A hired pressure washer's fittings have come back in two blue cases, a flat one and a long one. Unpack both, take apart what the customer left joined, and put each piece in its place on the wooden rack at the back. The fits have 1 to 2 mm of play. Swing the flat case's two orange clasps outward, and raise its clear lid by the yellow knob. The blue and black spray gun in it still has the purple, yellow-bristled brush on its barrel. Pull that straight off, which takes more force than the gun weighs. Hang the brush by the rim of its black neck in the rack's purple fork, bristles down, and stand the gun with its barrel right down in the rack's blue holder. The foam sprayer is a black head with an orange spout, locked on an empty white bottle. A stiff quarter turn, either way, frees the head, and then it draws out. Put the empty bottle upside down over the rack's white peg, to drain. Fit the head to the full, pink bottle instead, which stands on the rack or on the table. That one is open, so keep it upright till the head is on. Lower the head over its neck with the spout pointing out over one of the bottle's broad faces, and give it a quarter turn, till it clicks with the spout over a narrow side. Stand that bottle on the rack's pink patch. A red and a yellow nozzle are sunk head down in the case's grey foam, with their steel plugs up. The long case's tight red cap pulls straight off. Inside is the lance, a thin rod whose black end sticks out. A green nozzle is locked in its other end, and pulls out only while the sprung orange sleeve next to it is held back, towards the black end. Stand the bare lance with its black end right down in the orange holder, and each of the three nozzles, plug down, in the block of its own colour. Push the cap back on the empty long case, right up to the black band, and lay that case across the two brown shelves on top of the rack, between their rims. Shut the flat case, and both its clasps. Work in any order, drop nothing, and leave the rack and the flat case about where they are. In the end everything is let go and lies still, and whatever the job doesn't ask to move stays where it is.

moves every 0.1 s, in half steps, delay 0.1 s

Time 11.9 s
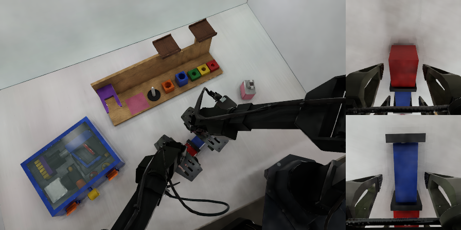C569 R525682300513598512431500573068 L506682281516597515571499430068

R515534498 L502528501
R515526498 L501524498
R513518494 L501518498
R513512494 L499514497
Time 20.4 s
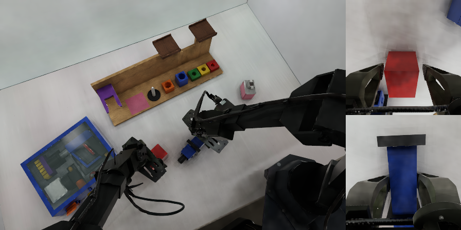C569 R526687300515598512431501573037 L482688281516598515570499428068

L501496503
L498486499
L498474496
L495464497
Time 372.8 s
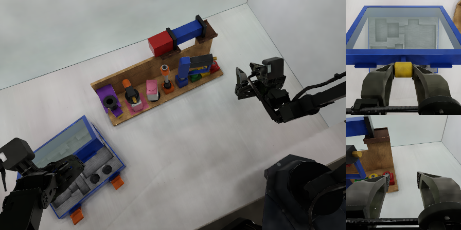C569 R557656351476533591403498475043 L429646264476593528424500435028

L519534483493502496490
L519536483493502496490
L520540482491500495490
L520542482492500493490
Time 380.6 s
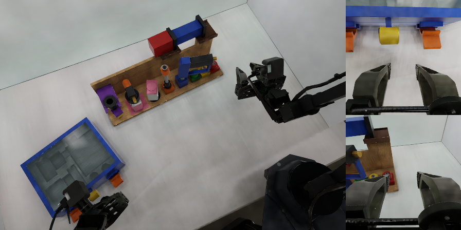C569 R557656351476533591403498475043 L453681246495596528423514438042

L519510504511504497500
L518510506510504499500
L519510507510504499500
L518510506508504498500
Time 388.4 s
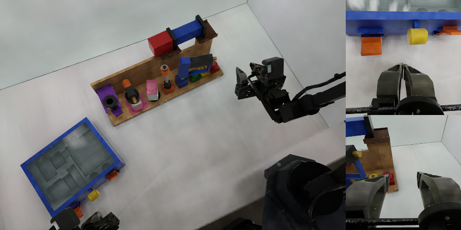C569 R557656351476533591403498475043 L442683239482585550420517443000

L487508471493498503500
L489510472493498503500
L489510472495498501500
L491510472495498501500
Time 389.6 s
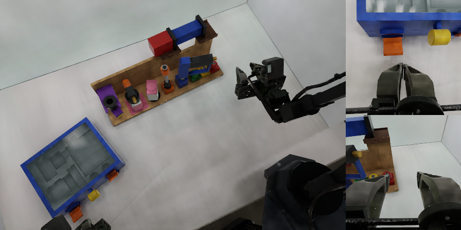C569 R557656351476533591403498475043 L435684234476585547420511440000

L495504485
L496504484497498501500
L495504485
L495504485497498501500
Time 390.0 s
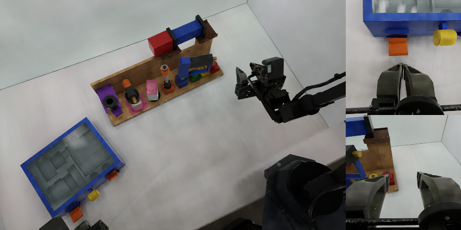C569 R557656351476533591403498475043 L434684233475585546421509440000

L496506484
L501506487
L504506489
L506506490
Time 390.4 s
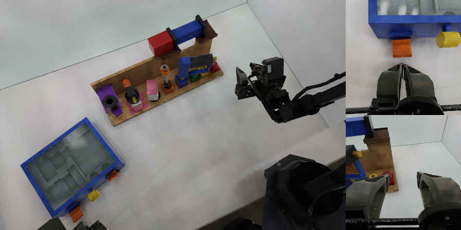C569 R557656351476533591403498475043 L432684233474585546421509439000

L506506490
L506506490
L506504490
L505504491
L504502493
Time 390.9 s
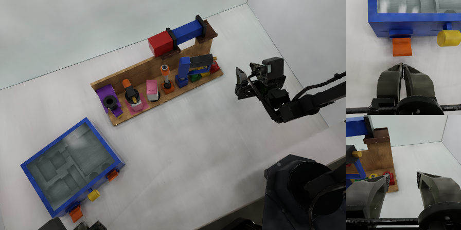C569 R557656351476533591403498475043 L432684232474585546421508439000

L502502497
hold
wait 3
L493498508499498502500
L487498513
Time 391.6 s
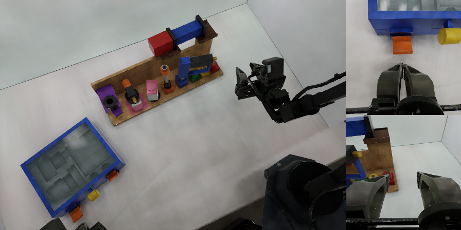C569 R557656351476533591403498475043 L433685231474586545421508439000

L484498519
L482488531
L477480535
L476480532
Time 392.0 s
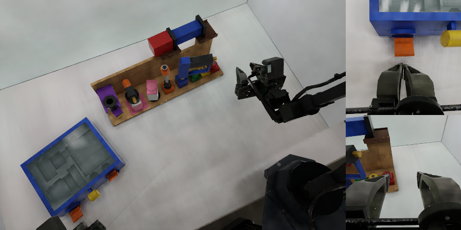C569 R557656351476533591403498475043 L431685232474587543422507438000

L477478531502500504500
L475476530
L476474532
L475476534
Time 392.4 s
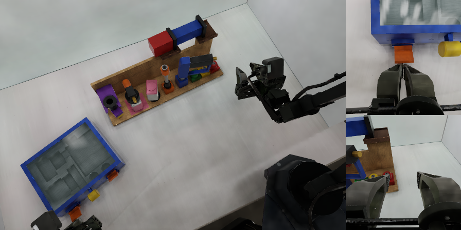C569 R557656351476533591403498475043 L429682235474587542422507438000

L478482529
L484486523
L487488518
L487488518
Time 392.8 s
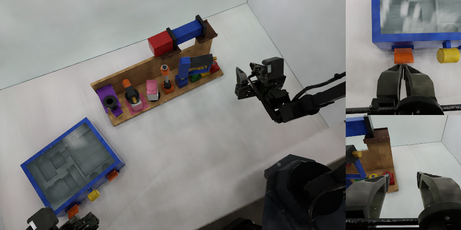C569 R557656351476533591403498475043 L428681237474587542422506438000

L487490518
L487490518
L492492514
L496496507
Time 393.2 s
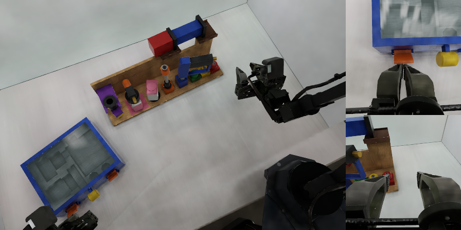C569 R557656351476533591403498475043 L427680238473586543422506438000

L498496503
L498498503
hold
L498498503
hold
hold
L498498503
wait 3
L507498492
L516498481
L524500472
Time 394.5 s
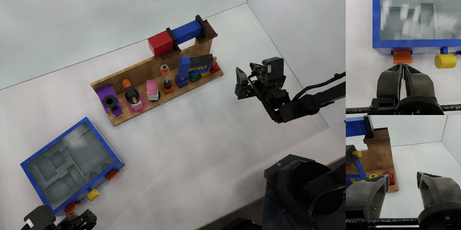C569 R557656351476533591403498475043 L426679239472585544422507438000

L526504469
L526498471497504498500
L523488474500504500500
L522480476502504501500
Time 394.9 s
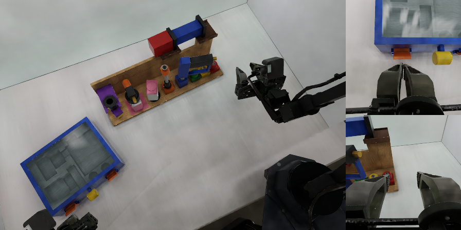C569 R557656351476533591403498475043 L427676238470583548422508438000

L521480473500502500500
L520490475
L520492475498502499500
L518488478500502500500
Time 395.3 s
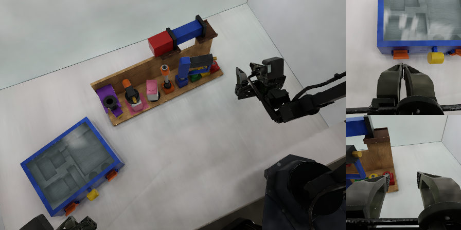C569 R557656351476533591403498475043 L428671237469580551421508439000

L518484478500502500500
L518484478500502500500
L517492480
L517492480497502498540
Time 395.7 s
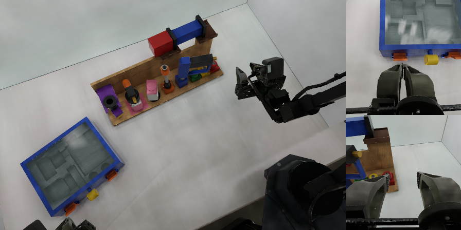C569 R557656351476533591403498475043 L428666237466577555421509439000

L517490480495502497540
L517488480495502497540
L514486480494502499537
L513486482494502499524
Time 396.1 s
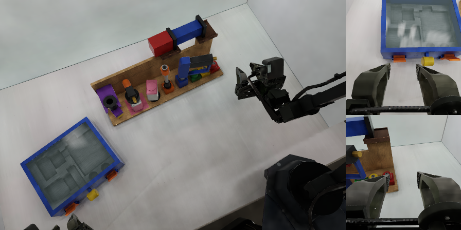C569 R557656351476533591403498475043 L429660236466575557421509440051

L514492485495502497510
L511504490495504497500
L510510492493504496500
L509514493493502496500
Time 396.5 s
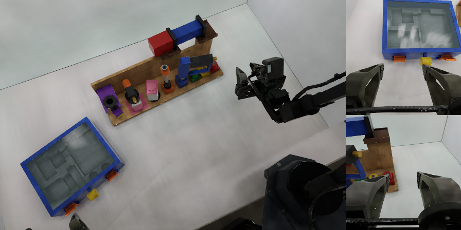C569 R557656351476533591403498475043 L429657235465574557421509440067

L509514493493502496500
L508512495495502497500
L508512495495502497500
L505510496
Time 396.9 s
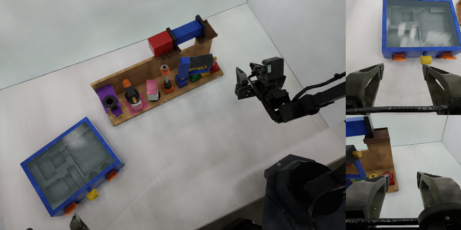C569 R557656351476533591403498475043 L430657234466575556421509440067

L505508496
L502504497
hold
hold
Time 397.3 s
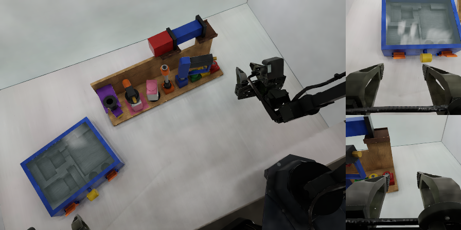C569 R557656351476533591403498475043 L430658234467576555420509440067

hold
hold
hold
hold
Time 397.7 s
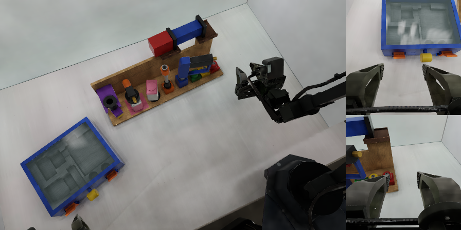C569 R557656351476533591403498475043 L430658234467576555420509440067

hold
hold
hold
hold
